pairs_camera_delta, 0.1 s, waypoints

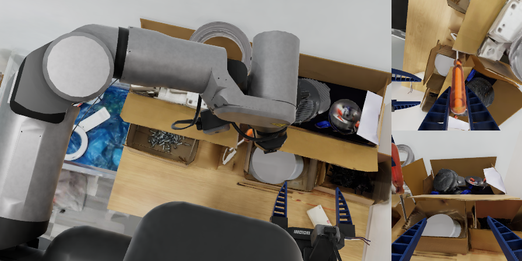R 235 125 995, 9 -89 44, 99 11 2, 102. L 127 -7 931, 7 21 98, -19 -96 22, 23. Camera 1146, 0 -20 -98

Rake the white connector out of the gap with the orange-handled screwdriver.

L: position x=+2 y=-24 z=+6 rotation rx=-1.3 ry=+1.5 rz=-1.1 grip=-23
